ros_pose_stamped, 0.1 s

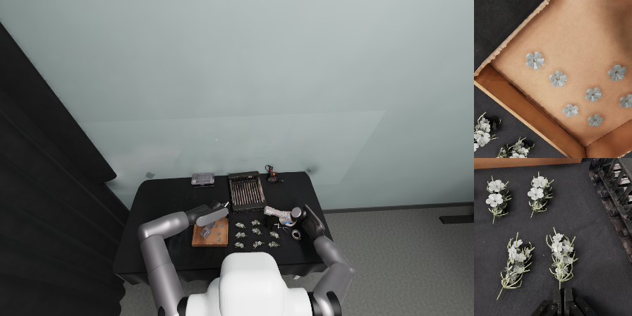R 469 -139 16, 13 73 -67, 98 -19 -1, 3. L 497 72 67, 20 -18 -96, 67 74 0, 18. Camera -63 29 1277, 65 -1 -76, -3 -100 -1
right_pose: {position: {x: 0.4692, y: -0.1387, z: 0.0156}, orientation: {x: -0.705, y: -0.582, z: -0.311, w: 0.261}}
right_gripper: {position: 0.0034}
left_pose: {position: {x: 0.4974, y: 0.0717, z: 0.0669}, orientation: {x: 0.355, y: 0.925, z: -0.048, w: 0.126}}
left_gripper: {position: 0.0184}

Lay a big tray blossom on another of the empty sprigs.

right_pose: {position: {x: 0.4693, y: -0.1386, z: 0.0155}, orientation: {x: -0.705, y: -0.582, z: -0.311, w: 0.261}}
right_gripper: {position: 0.0000}
left_pose: {position: {x: 0.4938, y: 0.0434, z: 0.0641}, orientation: {x: 0.427, y: 0.894, z: -0.054, w: 0.120}}
left_gripper: {position: 0.0115}
